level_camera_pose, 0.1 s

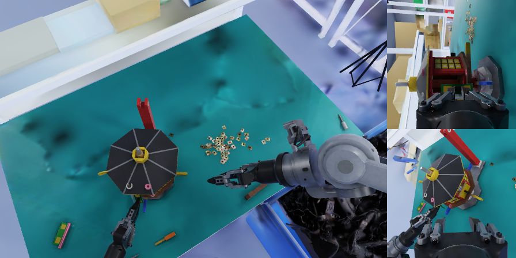R 58 647 191, -70 71 11, 67 60 44, 47. L -158 787 158, 29 17 94, -1 98 -18, 13. Camera 906, 0 89 45, 100 0 0
R514662298430571511567560544047 L460697290529517594499598482013

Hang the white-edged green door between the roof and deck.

L461697291529518594499598482000
